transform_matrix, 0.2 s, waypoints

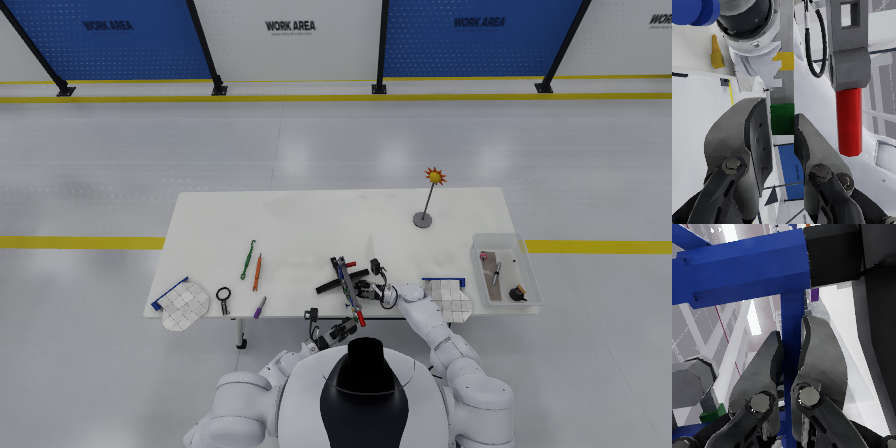R 467 34 64, 25 97 -7, -12 -4 -99, 13. L 315 7 111, 60 -80 4, -12 -4 99, 14. Camera -94 26 1335, 55 3 -84, 2 -100 -3
right matrix: 0.962 -0.119 0.247 0.467 -0.253 -0.038 0.967 0.034 -0.106 -0.992 -0.067 0.064; gripper: 0.013
left matrix: 0.794 -0.120 0.597 0.315 0.597 -0.040 -0.802 0.007 0.119 0.992 0.040 0.111; gripper: 0.014

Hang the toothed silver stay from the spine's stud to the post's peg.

right matrix: 0.962 -0.120 0.246 0.467 -0.252 -0.037 0.967 0.034 -0.107 -0.992 -0.066 0.064; gripper: 0.000
left matrix: 0.786 -0.170 0.594 0.317 0.595 -0.050 -0.802 0.007 0.166 0.984 0.062 0.103; gripper: 0.000
